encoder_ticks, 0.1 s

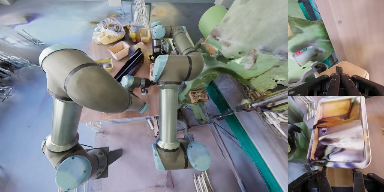R joints 86 -32 40 -72 -98 8, 727 -227 110, -44 -10 -89, 13 98 -17, 50. L joints 44 -49 116 -209 -109 -42, 517 -184 104, 29 -75 -59, 34 66 -67, 0. Camera 77 -2 772, 44 -9 -89, -10 -99 5
3024,1683,2504,1223,935,2141,50,2552,1486,3370,-334,809,1572,0

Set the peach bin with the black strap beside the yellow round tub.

3023,1680,2492,1243,935,2141,50,2553,1468,3372,-319,811,1572,0
